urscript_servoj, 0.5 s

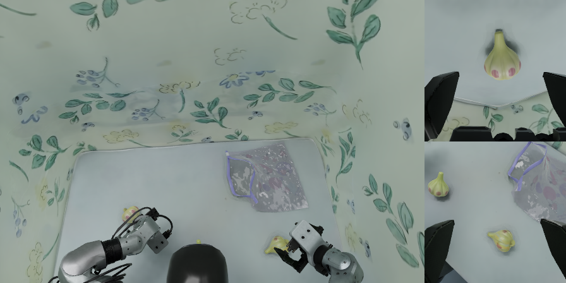R joints 44 -70 -100 -41 76 68 59, 160 -215 263, 53 47 -71, 66 -75 0, 82. L joints -102 83 -108 -39 26 27 -73, 255 211 103, 31 32 -90, -66 75 4, 80. Camera 17 -23 1070, 48 -1 -88, -4 -100 -2
servoj([0.7629, -1.2202, -1.7504, -0.7185, 1.3224, 1.1929, 1.0351]) # right
rq_move(0) # right
servoj([-1.7776, 1.4464, -1.8823, -0.6846, 0.4612, 0.4720, -1.2728]) # left
rq_move(7) # left

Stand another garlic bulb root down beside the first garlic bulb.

servoj([-1.7187, 1.3959, -1.8999, -0.5828, 0.4781, 0.5628, -1.2334]) # left
rq_move(4) # left
